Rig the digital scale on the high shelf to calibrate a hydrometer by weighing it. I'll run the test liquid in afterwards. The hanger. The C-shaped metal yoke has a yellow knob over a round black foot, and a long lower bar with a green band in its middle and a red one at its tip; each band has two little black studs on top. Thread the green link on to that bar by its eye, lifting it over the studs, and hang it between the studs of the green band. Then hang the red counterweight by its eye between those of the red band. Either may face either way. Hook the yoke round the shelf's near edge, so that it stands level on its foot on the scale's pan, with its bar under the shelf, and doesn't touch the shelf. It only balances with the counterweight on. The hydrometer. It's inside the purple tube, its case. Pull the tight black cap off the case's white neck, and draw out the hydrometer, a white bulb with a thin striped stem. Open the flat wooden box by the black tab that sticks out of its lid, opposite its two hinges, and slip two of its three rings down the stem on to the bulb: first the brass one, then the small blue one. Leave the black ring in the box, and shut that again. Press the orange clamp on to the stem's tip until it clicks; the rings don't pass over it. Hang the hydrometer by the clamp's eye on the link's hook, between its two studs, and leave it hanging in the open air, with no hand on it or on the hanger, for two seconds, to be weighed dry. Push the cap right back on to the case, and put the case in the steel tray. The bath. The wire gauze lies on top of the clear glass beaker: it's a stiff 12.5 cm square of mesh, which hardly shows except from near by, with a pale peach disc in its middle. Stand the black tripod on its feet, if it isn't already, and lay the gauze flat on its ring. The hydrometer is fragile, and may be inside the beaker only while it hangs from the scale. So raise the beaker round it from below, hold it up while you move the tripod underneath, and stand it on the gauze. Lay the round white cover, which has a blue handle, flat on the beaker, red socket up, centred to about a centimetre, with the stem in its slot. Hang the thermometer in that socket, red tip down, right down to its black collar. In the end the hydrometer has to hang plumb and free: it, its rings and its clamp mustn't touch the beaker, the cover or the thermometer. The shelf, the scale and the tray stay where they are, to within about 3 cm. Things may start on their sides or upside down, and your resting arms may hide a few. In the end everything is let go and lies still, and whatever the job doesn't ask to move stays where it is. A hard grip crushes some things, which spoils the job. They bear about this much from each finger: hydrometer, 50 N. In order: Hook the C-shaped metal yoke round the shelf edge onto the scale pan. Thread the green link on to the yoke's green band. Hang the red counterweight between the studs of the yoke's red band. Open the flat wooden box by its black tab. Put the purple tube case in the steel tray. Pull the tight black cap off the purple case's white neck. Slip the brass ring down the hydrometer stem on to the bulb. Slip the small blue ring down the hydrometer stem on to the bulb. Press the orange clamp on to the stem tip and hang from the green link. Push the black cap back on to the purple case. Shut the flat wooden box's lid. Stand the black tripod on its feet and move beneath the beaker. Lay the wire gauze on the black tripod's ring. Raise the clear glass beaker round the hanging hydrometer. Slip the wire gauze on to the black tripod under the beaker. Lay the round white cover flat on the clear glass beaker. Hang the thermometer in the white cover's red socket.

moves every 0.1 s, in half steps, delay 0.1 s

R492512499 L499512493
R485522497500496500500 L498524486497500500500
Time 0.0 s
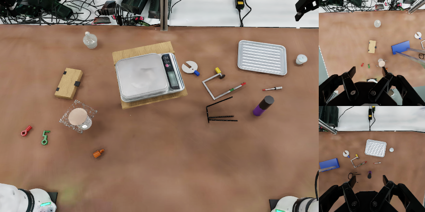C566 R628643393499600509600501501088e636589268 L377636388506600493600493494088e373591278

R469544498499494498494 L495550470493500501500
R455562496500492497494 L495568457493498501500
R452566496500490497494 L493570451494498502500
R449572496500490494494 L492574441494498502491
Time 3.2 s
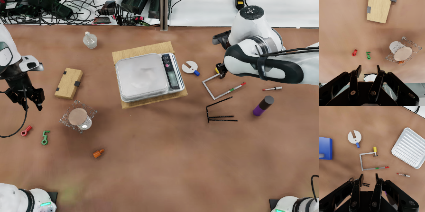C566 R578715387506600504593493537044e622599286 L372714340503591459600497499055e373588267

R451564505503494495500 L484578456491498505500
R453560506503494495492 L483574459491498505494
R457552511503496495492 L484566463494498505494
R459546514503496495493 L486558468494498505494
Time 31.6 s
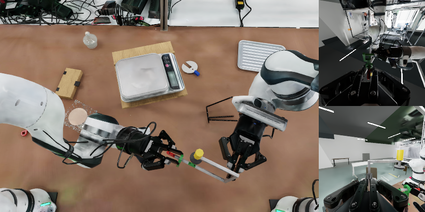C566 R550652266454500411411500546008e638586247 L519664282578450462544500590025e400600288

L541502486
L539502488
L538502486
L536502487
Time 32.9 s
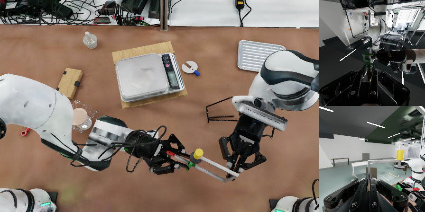C566 R550652266454500411411500546008e638586248 L526664279577450461545500589025e403602290

hold
hold
hold
hold
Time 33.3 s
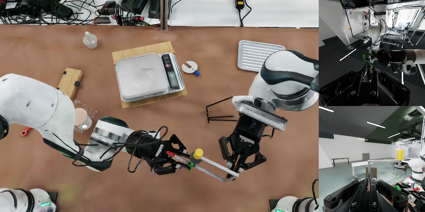C566 R550652266454500411411500546008e638586248 L527665279577449461545500589025e404603290

L499502498
L499504498502500499490
L499506498500500497490
L499508498
L499508498
L499504498
hold
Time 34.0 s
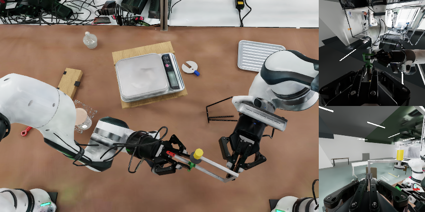C566 R550652266454501411411500546008e638586248 L527666279577449462544500590025e404604291

hold
L496500498
L496500498
L496500498
L496500498
L496500498
L496500498
L496500498
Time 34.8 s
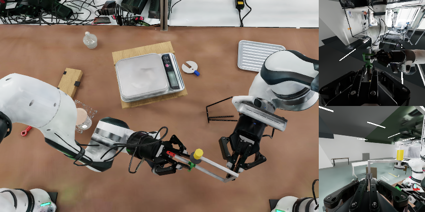C566 R550653266454501411411500546008e638586248 L527666279577449462544500590025e405604292

L496500498
hold
hold
hold
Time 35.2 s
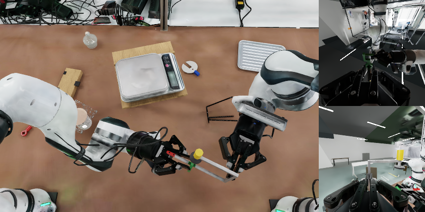C566 R550653266454501411411500546008e638586248 L527666279577449462545500589025e405605292

hold
hold
L499498498500500500518
L502498499500500500518
L502500499500500500518
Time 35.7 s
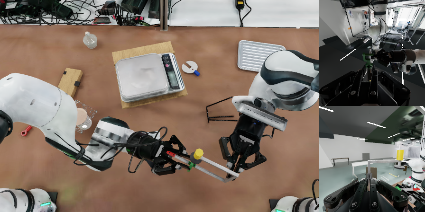C566 R550652266454501411411500546008e638586248 L527666279576448461545500589027e405605292

L502500499500500500513
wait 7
L495504504
L491506505
L476516512
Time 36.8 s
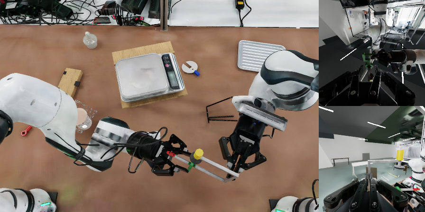C566 R550652266454500411411500546008e638586248 L527666279576448461545499589043e405605292

L462524517
L441536527
L426546534
L432540531
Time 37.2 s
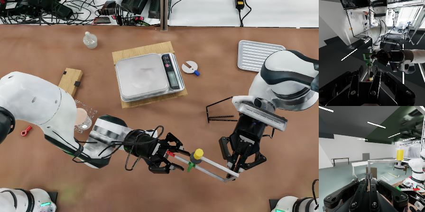C566 R550652266454500411411500546008e638586248 L524668281576449460546498589043e404606293

L424536534501500502500
L418530530504502502500
L414526529507504502500
L407516529514508504500
